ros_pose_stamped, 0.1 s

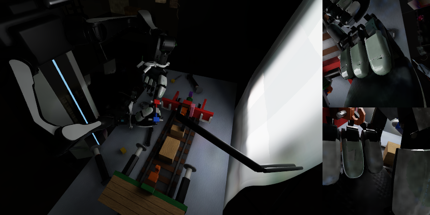R 375 74 166, 76 -25 59, -60 -62 50, 20, tips 39 92 67, 40 46 71, 23 74 8, 39 72 -5, 53 72 -17. L 355 130 200, 68 -49 -55, -55 15 -82, 32, tips 27 -102 74, 31 -43 75, 20 -74 9, 32 -73 -5, 47 -73 -20. Camera 619 -317 679, -32 60 -73, 88 47 0
right_pose: {position: {x: 0.3753, y: 0.0737, z: 0.1657}, orientation: {x: 0.443, y: 0.080, z: 0.783, w: 0.428}}
right_gripper: {position: 0.0198}
right_thumb: {thumb_x: 0.0392, thumb_y: 0.0921, thumb_z: 0.0670}
right_index: {index_x: 0.0397, index_y: 0.0460, index_z: 0.0713}
right_middle: {middle_x: 0.0233, middle_y: 0.0737, middle_z: 0.0082}
right_ring: {ring_x: 0.0387, ring_y: 0.0718, ring_z: -0.0049}
right_little: {little_x: 0.0528, little_y: 0.0724, little_z: -0.0166}
left_pose: {position: {x: 0.3546, y: 0.1299, z: 0.2004}, orientation: {x: -0.479, y: 0.737, z: -0.444, w: 0.173}}
left_gripper: {position: 0.0318}
left_thumb: {thumb_x: 0.0272, thumb_y: -0.1019, thumb_z: 0.0738}
left_index: {index_x: 0.0308, index_y: -0.0434, index_z: 0.0746}
left_middle: {middle_x: 0.0195, middle_y: -0.0739, middle_z: 0.0089}
left_ring: {ring_x: 0.0320, ring_y: -0.0729, ring_z: -0.0048}
left_little: {little_x: 0.0474, little_y: -0.0727, little_z: -0.0199}

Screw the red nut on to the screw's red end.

right_pose: {position: {x: 0.3753, y: 0.0739, z: 0.1656}, orientation: {x: 0.444, y: 0.080, z: 0.784, w: 0.427}}
right_gripper: {position: 0.0000}
right_thumb: {thumb_x: 0.0392, thumb_y: 0.0927, thumb_z: 0.0672}
right_index: {index_x: 0.0398, index_y: 0.0456, index_z: 0.0715}
right_ring: {ring_x: 0.0386, ring_y: 0.0718, ring_z: -0.0050}
right_little: {little_x: 0.0528, little_y: 0.0724, little_z: -0.0167}
left_pose: {position: {x: 0.3545, y: 0.1380, z: 0.2013}, orientation: {x: -0.462, y: 0.745, z: -0.439, w: 0.198}}
left_gripper: {position: 0.0376}
left_thumb: {thumb_x: 0.0272, thumb_y: -0.1014, thumb_z: 0.0737}
left_index: {index_x: 0.0308, index_y: -0.0440, index_z: 0.0745}
left_little: {little_x: 0.0473, little_y: -0.0727, little_z: -0.0199}
